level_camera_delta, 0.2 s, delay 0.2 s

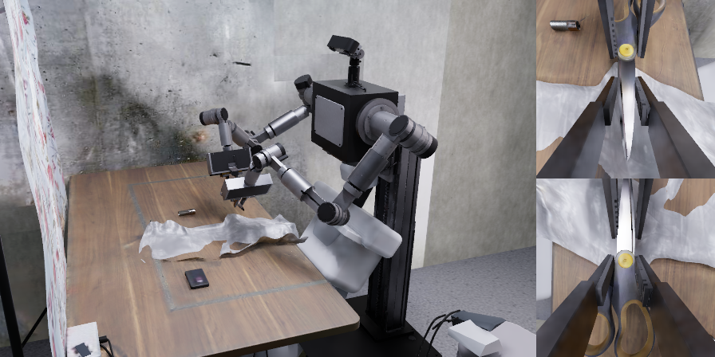R -122 726 1787, 15 94 -31, -92 2 -39, 21. L -107 737 1750, -26 74 63, 93 0 38, 17. Camera 836, 0 34 94, 100 0 0

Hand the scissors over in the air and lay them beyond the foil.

R500500500500500500539 L500500500500500500483
